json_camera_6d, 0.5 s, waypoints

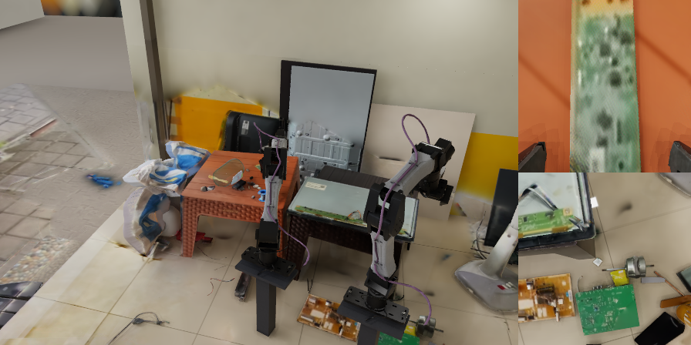R 562 87 1434, 24 57 79, 86 26 -45, 90. L 43 -15 2085, -30 46 83, 85 -27 46, 62. Camera 1039, 0 -87 -49
{"right": {"position": [0.562, 0.087, 1.434], "rotation": [0.457, -0.782, 0.423, 0.856, 0.258, -0.448], "gripper": 0.090}, "left": {"position": [0.043, -0.015, 2.085], "rotation": [-0.434, -0.844, 0.314, 0.849, -0.267, 0.455], "gripper": 0.062}}

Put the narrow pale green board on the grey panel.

{"right": {"position": [0.562, 0.087, 1.434], "rotation": [0.457, -0.782, 0.423, 0.856, 0.258, -0.448], "gripper": 0.090}, "left": {"position": [0.042, -0.008, 2.089], "rotation": [-0.440, -0.838, 0.324, 0.849, -0.270, 0.454], "gripper": 0.062}}
